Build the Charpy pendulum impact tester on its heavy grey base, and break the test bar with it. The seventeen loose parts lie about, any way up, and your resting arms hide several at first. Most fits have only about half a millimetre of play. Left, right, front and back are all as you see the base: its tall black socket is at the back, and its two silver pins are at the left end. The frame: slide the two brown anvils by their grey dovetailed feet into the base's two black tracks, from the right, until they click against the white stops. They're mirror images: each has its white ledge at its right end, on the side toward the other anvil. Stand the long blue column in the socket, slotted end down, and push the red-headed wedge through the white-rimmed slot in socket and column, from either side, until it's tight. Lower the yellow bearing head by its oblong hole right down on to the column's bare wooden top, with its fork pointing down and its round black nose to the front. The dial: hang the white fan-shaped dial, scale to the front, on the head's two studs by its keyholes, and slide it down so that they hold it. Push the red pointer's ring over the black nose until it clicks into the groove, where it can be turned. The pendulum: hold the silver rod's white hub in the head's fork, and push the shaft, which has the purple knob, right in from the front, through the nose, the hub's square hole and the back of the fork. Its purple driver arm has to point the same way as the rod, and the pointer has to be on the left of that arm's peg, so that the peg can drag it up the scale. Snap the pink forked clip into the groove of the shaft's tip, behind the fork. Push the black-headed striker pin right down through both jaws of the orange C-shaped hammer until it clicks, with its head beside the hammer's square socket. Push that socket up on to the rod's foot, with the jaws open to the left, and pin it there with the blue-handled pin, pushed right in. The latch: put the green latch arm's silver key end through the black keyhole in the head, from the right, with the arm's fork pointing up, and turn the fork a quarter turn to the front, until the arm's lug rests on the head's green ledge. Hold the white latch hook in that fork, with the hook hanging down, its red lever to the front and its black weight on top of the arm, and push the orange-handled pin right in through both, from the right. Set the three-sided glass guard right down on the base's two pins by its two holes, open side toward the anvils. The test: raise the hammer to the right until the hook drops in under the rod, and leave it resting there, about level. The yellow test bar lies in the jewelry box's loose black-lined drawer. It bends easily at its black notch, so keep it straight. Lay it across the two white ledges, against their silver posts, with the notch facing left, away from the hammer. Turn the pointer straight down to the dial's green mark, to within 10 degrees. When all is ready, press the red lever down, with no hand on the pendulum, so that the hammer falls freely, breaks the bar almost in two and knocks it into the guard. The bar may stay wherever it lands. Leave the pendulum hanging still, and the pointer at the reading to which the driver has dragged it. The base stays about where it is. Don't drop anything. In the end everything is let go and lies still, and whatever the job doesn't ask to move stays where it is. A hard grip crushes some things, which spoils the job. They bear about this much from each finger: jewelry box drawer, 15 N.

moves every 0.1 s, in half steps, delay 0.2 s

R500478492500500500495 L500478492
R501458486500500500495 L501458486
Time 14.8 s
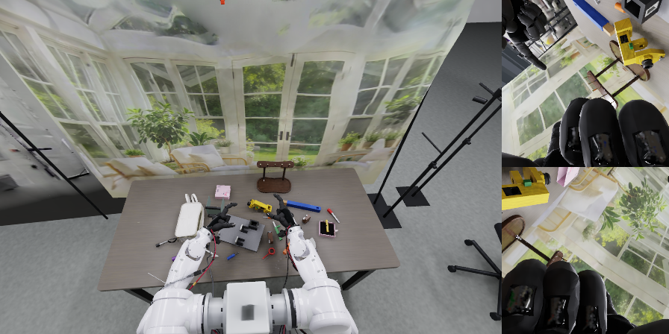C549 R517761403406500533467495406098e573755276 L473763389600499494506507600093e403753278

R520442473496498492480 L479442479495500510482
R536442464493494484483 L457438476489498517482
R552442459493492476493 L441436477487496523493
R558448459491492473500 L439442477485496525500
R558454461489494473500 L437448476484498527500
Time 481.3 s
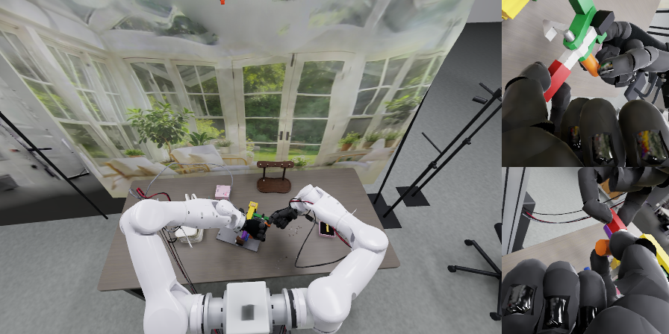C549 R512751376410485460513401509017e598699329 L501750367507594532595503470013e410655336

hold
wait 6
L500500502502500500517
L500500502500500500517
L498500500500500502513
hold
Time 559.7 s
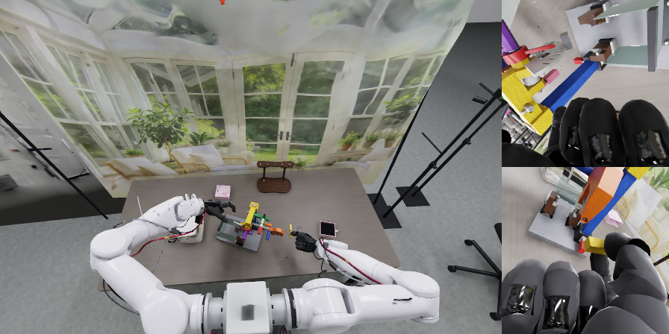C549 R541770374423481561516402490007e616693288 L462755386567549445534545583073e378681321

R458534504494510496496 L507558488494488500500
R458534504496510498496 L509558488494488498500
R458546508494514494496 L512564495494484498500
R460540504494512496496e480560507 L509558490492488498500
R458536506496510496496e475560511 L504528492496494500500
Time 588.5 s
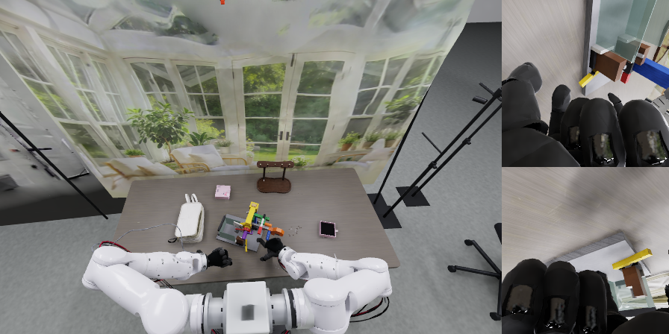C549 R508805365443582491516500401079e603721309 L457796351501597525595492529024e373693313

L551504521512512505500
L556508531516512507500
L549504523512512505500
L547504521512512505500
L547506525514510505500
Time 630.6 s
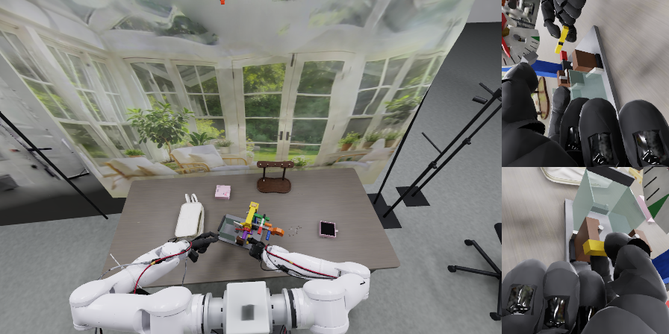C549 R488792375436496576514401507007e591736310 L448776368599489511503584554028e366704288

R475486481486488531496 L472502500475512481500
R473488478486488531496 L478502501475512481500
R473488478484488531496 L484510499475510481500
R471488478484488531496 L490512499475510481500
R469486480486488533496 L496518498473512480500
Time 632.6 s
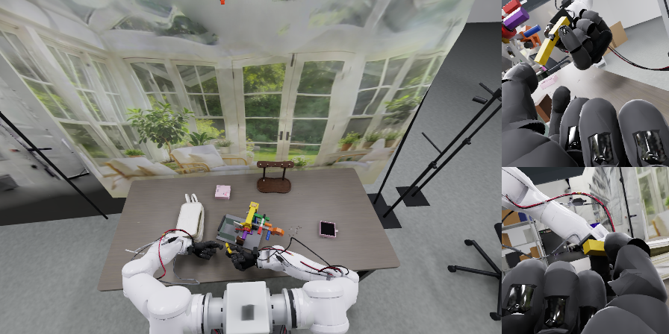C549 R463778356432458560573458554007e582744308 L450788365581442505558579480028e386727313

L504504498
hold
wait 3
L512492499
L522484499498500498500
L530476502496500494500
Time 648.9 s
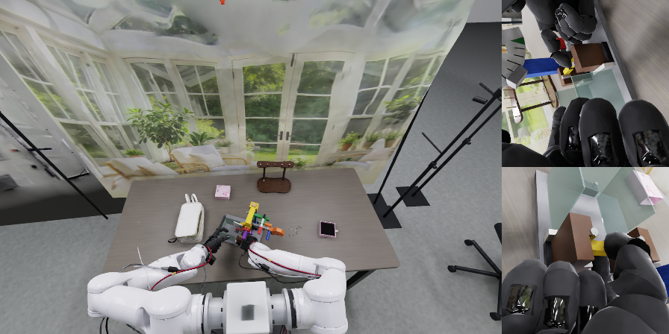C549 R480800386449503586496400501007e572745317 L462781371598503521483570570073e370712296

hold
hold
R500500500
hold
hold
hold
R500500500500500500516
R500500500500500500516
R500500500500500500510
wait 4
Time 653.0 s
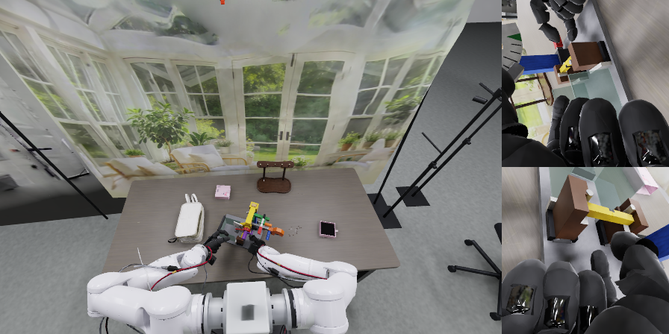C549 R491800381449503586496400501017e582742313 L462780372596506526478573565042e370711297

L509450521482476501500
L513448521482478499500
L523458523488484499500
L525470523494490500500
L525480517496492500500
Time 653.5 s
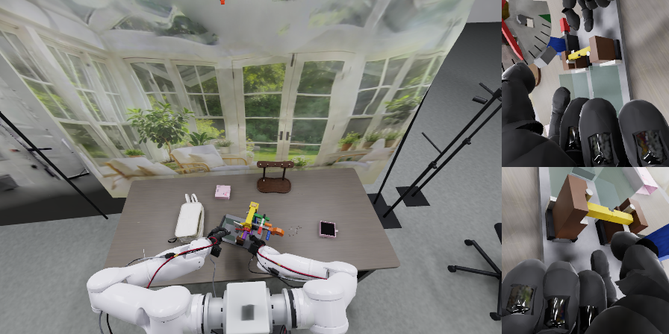C549 R491800381449503586496400501017e582742313 L463770376589514544465582545031e370711300

L515486513496494500500
L513492511
L511498511
L513500511
L514502509
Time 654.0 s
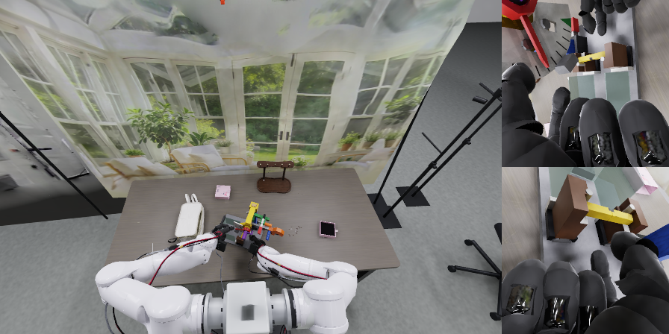C549 R491800381449503586496400501017e582742313 L468767379586516548463584539031e374713305

L514502509
L508500506
L504500504e502494508
hold
hold
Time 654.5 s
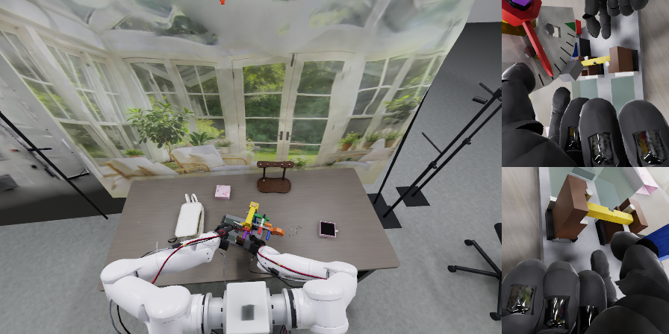C549 R491800381449503586496400501017e582742313 L470768381587515548463584540031e376715308

hold
hold
L502504500
L504510498
L504512498
L504512498
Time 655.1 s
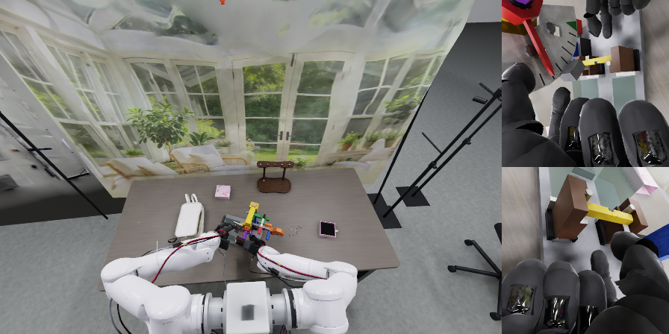C549 R491800381449503586496400501017e582742313 L471768381586515548463584540031e376715309

L504514498
L502512496
L502512496
L504512498
L504512498
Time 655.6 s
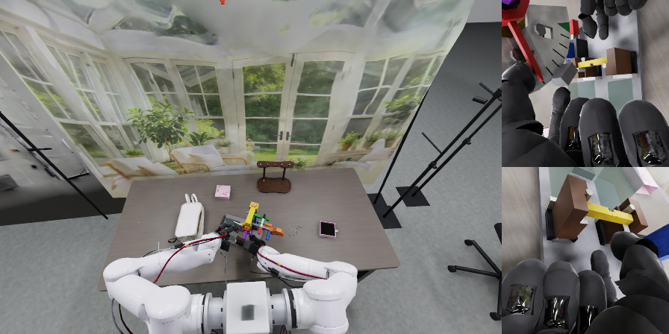C549 R491800381449503586496400501017e582742313 L471771381586515548463584540031e377716309

L506512498
L508512496
L506510496
L504512496
L506512498
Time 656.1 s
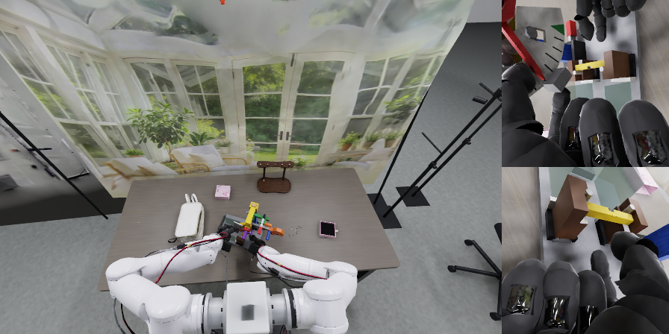C549 R491800381449503586496400501017e582742313 L473773381586515548463584540031e378717310

L506512496
L506510496
L508510496
L506508496
L506510496
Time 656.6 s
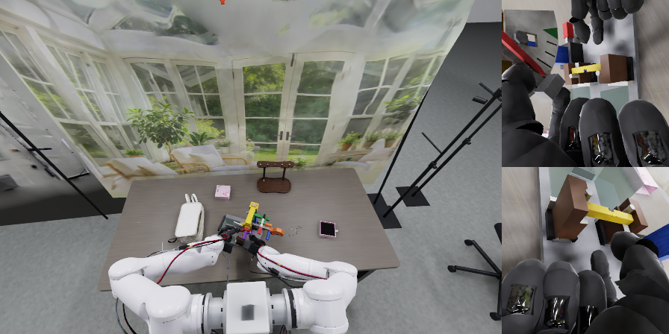C549 R491800381449503586496400501017e582742313 L474775380586515548463584540031e379719311

L508510496
L508510496
L508508496
L510508497
L508506496
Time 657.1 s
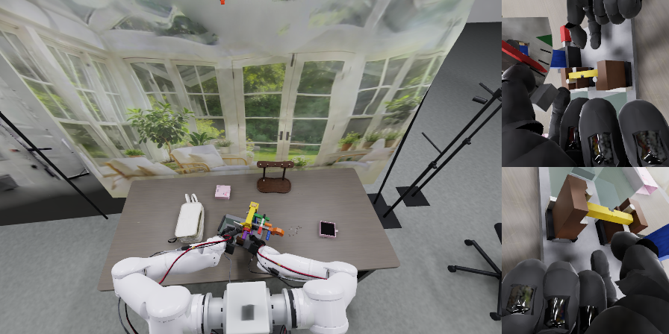C549 R491800381449503586496400501017e582742313 L476777380586515548463584540031e380721312

L510506497
L510508497
L510506495
L508506494
L510506495
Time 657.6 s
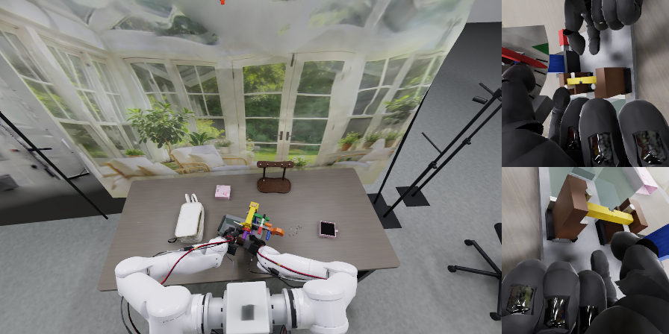C549 R491800381449503586496400501017e582742313 L479779379586515548463584540031e382722313

L510504497
L510504497
L512504497
L510504495
L504502496
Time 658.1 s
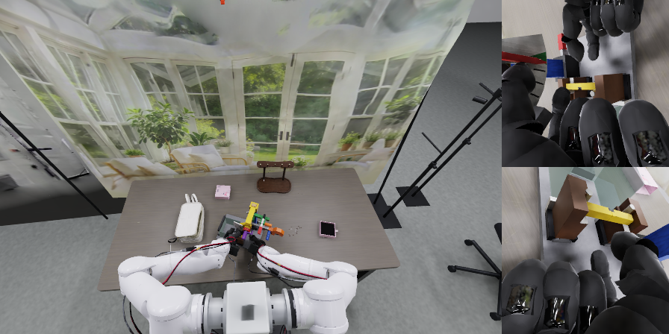C549 R491800381449503586496400501017e582742313 L481780378586515548463584540031e384724313

hold
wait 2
L494500502
L490500503
L484500493
L481498483
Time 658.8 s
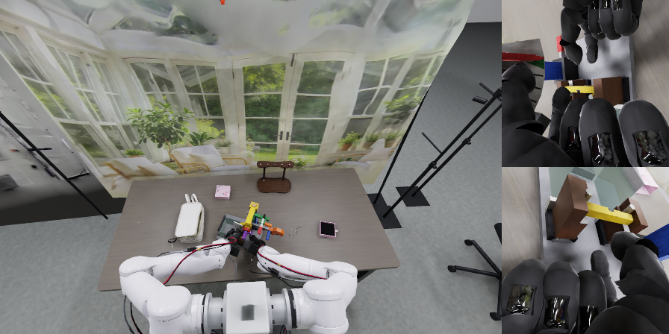C549 R491800381449503586496400501017e582742313 L481780378586515548463584539031e384724313

L489500483
L491500485
L489498485
L487498483
L495500490
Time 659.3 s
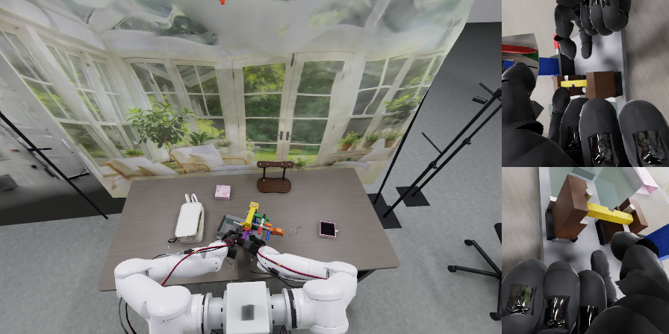C549 R491800381449503586496400501017e582742313 L478780375586515548463584540031e381722311

L494500492
L493500490
L491500487
L491500485
L495498490
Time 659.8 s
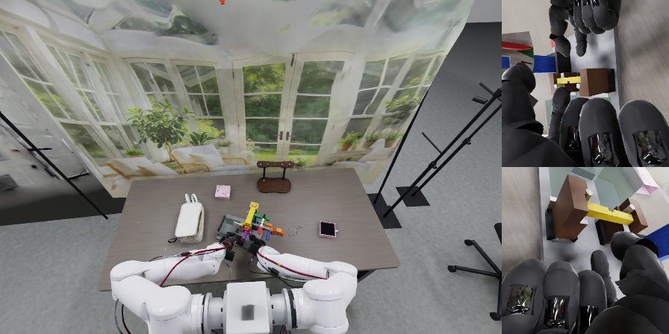C549 R491800381449503586496400501017e582742313 L476780372586515548463584540031e379721309

L498500496
hold
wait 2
R511486485 L493494482
R520472469 L484488461
R542470468 L479472455506508504471
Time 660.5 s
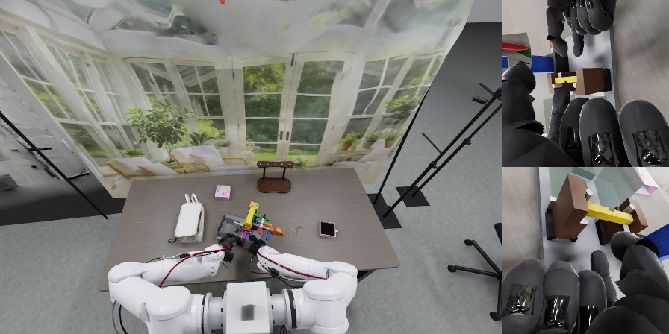C549 R491799381449503586496400501017e583741312 L475779371586515548463584540031e377720307

R557472475 L474460458512516509471
R545486488 L483472477508512504500
R546492499 L484472491510514507500
R560494503 L484464499518520509500
R558496507 L484468503514516509500
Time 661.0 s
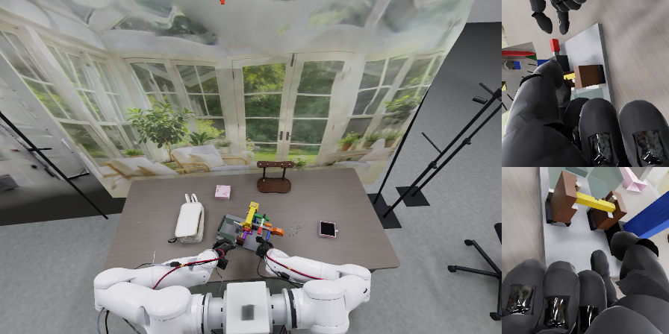C549 R500794376449503586496400501017e592736308 L470773363590516541464580548000e372713300

R558498507 L486472501512516509500
R562494507 L488464501517522511500
R556498507 L488472503514516509500
R556496507 L492472504514516509500
R564496506 L494468502518522509500
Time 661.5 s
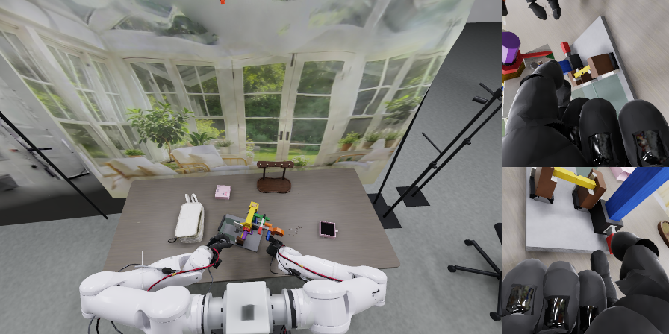C549 R515792378449503586496400501017e601727303 L467765363594519528467569564000e368706295

R558496507 L494474504514516507500
R558498507 L496476504512516509500
R562496507 L500470502515522511500
R558498509 L498476506514516509500
R560498509 L500476508516514507500
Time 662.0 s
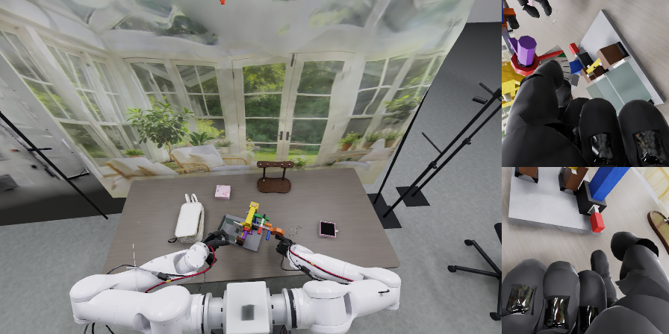C549 R527791379448502585497400501017e608719299 L466759363596524514474559577000e366701291

R564496508 L506472506518520509500
R560498507 L502478506514516509500
R558498507 L504478508514516509500
R566498508 L508476506517522511500
R560498509 L506478508516516507500
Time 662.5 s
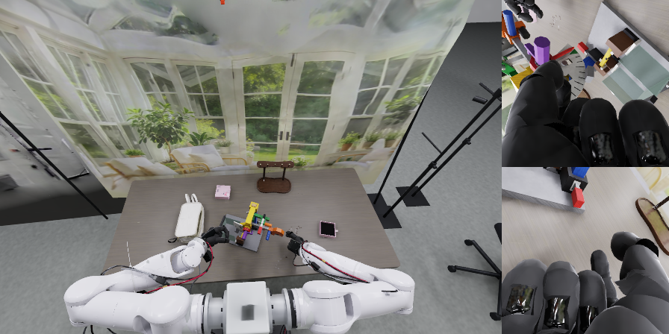C549 R541790381448503586497400501017e612710295 L467753363595530502483547587000e365698289

R560498509 L506478508514516507500
R564496510 L512478507517520511500
R560498509 L510478509516516507500
R560496509 L514480507514516507500
R564494510 L516480507517522511500
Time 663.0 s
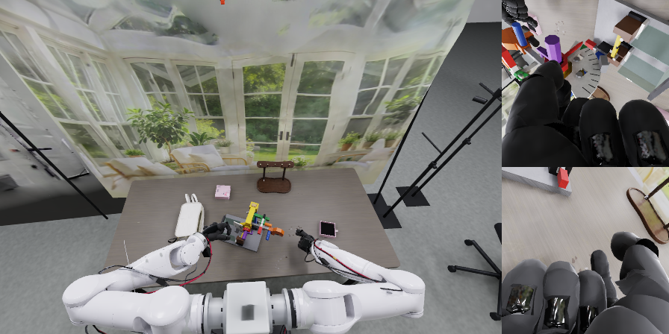C549 R554789383448503585497400501017e614703292 L469749364592538492494535594000e365697290

R560496509 L514480507514516507500
R530498506 L516480509516518507500
R506500502 L522480507519524511500
L528476510523526513500e508490535
L531476510523528513500e510490539
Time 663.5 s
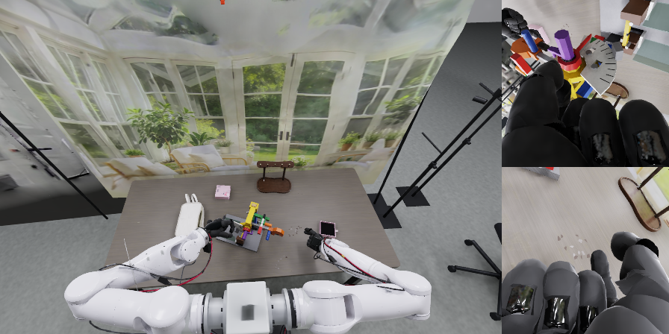C549 R566788385448503586496400501017e615698290 L473745365586547481510521597000e366697293

L536480508521528513500
L537482510521528513500
L542482508523528513500
L545484511523528511500
L550488509521528511500
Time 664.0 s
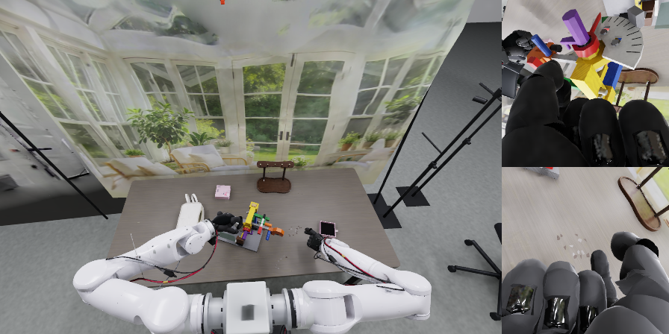C549 R566788385449503586496400501017e615698290 L481740367574561471533505594000e369696303

L552490509521528513500
L558492509521528513500
L562494509521526511500
L540496506514516507500
L532504500510512505500e522488531
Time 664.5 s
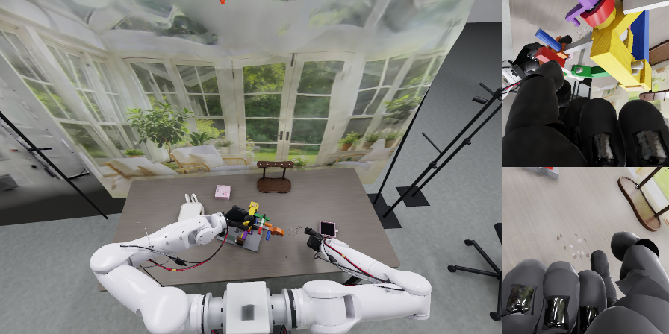C549 R566788385449503586496400501017e615698290 L494739368558575468555493583000e375696316

L530512500510512507500e524490531
L534512498510512507500
L526510499506510504500
L518512497504504502500
L510514497
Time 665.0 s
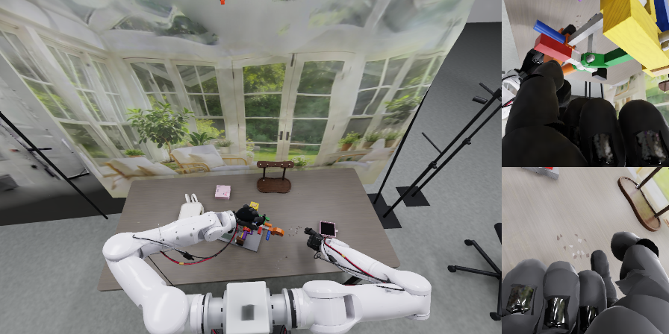C549 R566788385449503586496400501017e615698290 L503740368551580468564489576000e382695325

L508514494
L508512492
L508512494
L508514494
L506510496
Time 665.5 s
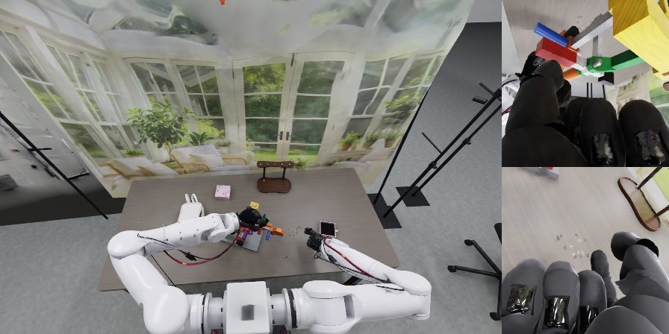C549 R566788385449503586496400501017e615698290 L505743368550581469565488575000e384696327

L502504498
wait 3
L502502502
L502506502
L502508500
L502508500
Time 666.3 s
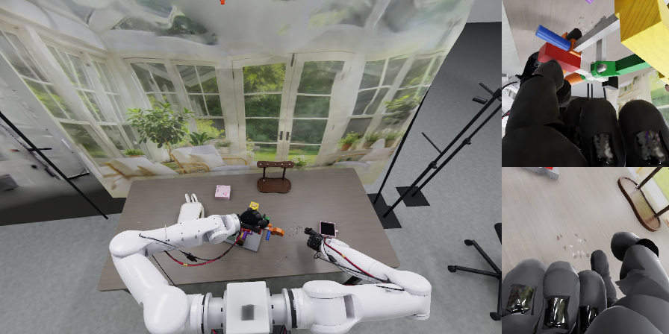C549 R566788385449503586496400501017e615698290 L506745367550581469565488575000e384697328

L500510500
L500512500
L498512498
L498510498
L498512498
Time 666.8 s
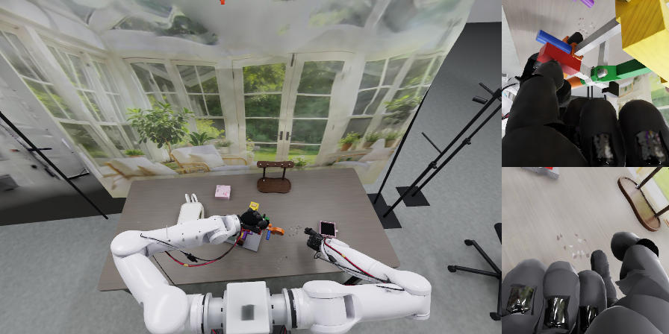C549 R566788385449503586496400501017e615698290 L506747367550581469565488575000e385698328

L498512500
L498514500
L500510500
L500506498
hold
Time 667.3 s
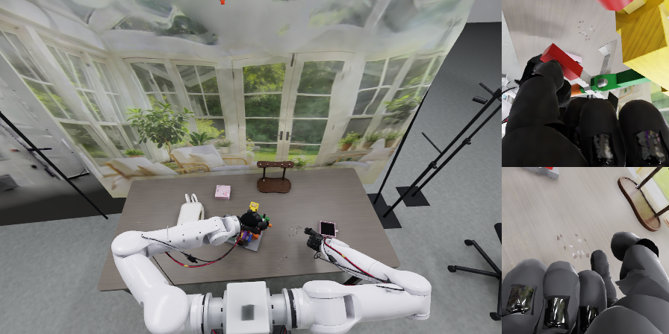C549 R566788385449503586496400501017e615698290 L506749367550581469565488575000e385699328

hold
hold
hold
hold
hold
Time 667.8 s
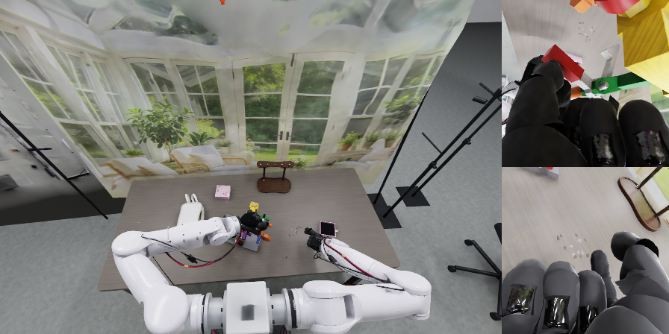C549 R566788385449503586496400501017e615698290 L506750367550581469565488575000e385699328

L502494500
L502486500
L502480502
L502478504
L500478504
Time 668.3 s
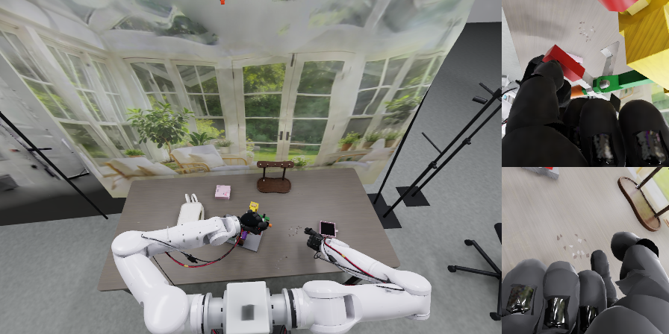C549 R566788385449503586496400501017e615698290 L506749367550581469565489575000e385698328

L500478502
L494472506
L485466511
L481460515
L481460515
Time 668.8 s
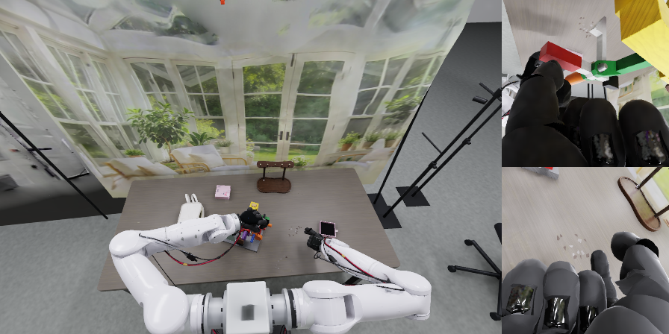C549 R566788385449503586496400501017e615698290 L506744367550581469565489575000e384696327

L489458509
L496458504
L500456500
L500458502
L500472502
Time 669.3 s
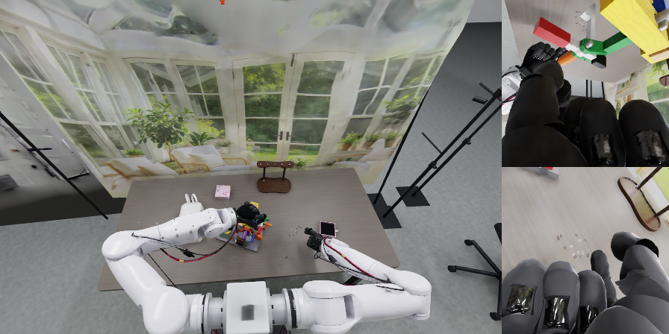C549 R566788385449503586496400501017e615698290 L503735369550581469565489575000e382693325

L500486502
L500496500
hold
hold
hold
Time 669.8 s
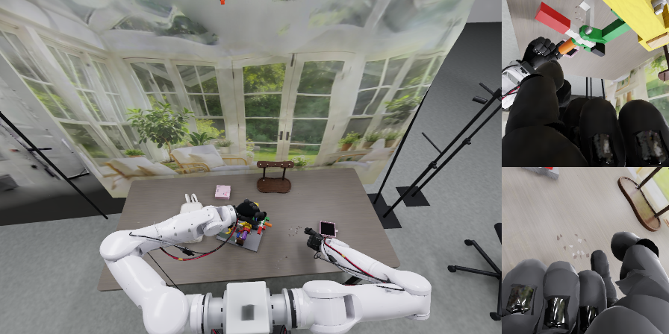C549 R566788385449503586496400501017e615698290 L503731369550581469565489575000e381691325

hold
hold
hold
hold
hold
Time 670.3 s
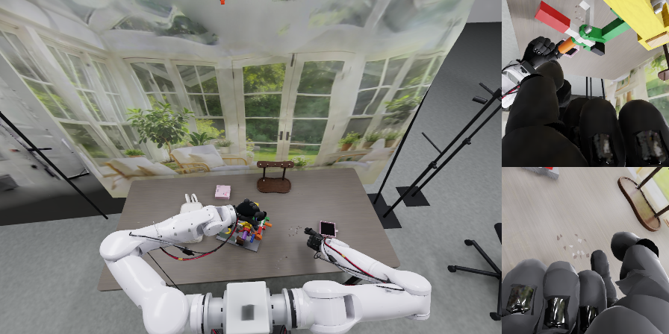C549 R566788385449503586496400501017e615698290 L503730369550581469565488575000e381691325

hold
hold
hold
hold
hold
